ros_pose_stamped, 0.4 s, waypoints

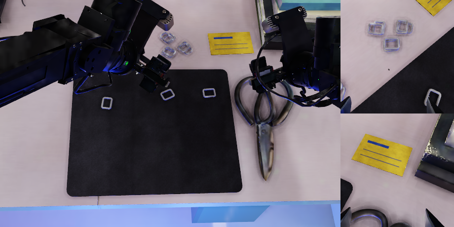R 440 -246 61, 65 27 -71, 38 -93 -1, 68. L 440 -9 68, 46 -39 -80, -65 -76 0, 69. Camera 4 -7 703, 46 -7 -89, -4 -100 5
right_pose: {position: {x: 0.4399, y: -0.2463, z: 0.0612}, orientation: {x: -0.909, y: -0.176, z: -0.370, w: 0.076}}
right_gripper: {position: 0.0684}
left_pose: {position: {x: 0.4398, y: -0.0095, z: 0.0680}, orientation: {x: 0.891, y: -0.326, z: 0.297, w: 0.111}}
left_gripper: {position: 0.0689}

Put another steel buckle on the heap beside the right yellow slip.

right_pose: {position: {x: 0.4409, y: -0.2464, z: 0.0700}, orientation: {x: -0.905, y: -0.174, z: -0.381, w: 0.077}}
right_gripper: {position: 0.0698}
left_pose: {position: {x: 0.4389, y: -0.0084, z: 0.0735}, orientation: {x: 0.888, y: -0.327, z: 0.304, w: 0.111}}
left_gripper: {position: 0.0702}
